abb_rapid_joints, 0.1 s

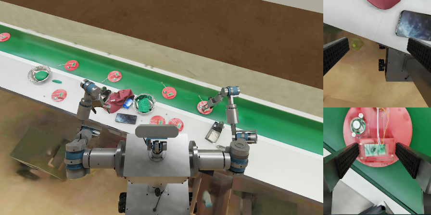R joints 140 -60 -108 -75 40 108 -12, 513 -399 24, 16 7 -98, 36 -93 -1, 63. L joints -122 -78 109 -116 -33 140 -37, 407 409 141, -2 -2 -100, 2 -100 2, 93. Camera -187 -8 1364, 47 -1 -88, 1 -100 2
T_ROB_R: MoveAbsJ [139.9,-59.6,-107.6,-74.9,40.3,107.9,-12.0], vmax, fine, tool0;
T_ROB_R: g_MoveTo 63.2;
T_ROB_L: MoveAbsJ [-122.2,-78.3,108.6,-115.6,-33.0,140.2,-36.9], vmax, fine, tool0;
T_ROB_L: g_MoveTo 93.1;

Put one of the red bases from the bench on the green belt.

T_ROB_R: MoveAbsJ [140.0,-59.7,-107.4,-74.4,40.3,107.6,-12.0], vmax, fine, tool0;
T_ROB_R: g_MoveTo 46.1;
